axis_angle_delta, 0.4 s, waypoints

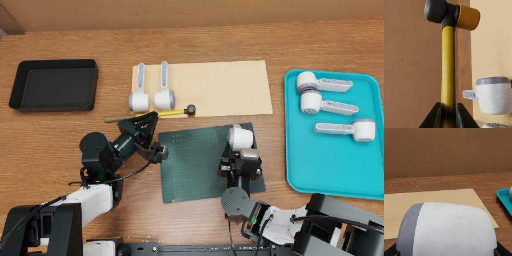R 275 -73 132, 99 -12 -8, -12 -99 -1, 51. L 345 152 143, 78 -60 -18, -23 -1 -97, 13. Camera 65 39 801, 35 2 -94, -1 -100 -2

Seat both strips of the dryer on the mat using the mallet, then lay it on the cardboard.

right position: 0.1 0.4 0.4; rotation: -0.97 -0.21 0.09 1.0; gripper: 1.0
left position: 0.0 0.0 0.0; gripper: 0.0
